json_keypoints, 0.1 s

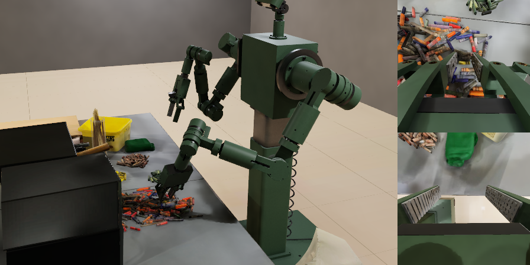R 319 -428 126, 31 1 -95, 0 -100 -1, 85. L 522 149 31, 6 -62 -78, -99 -10 0, 31. Camera 946 1677 858, -32 -88 -34, -94 34 0
{"right": {"points": [282.8, -429.2, 240.7, 319.4, -375.4, 127.0, 319.5, -480.6, 125.9]}, "left": {"points": [514.7, 223.4, 124.6, 497.1, 146.5, 30.7, 547.5, 151.7, 30.7]}}

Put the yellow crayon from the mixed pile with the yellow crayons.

{"left": {"points": [514.6, 223.6, 119.5, 496.3, 146.5, 25.6, 548.3, 151.9, 25.6]}}
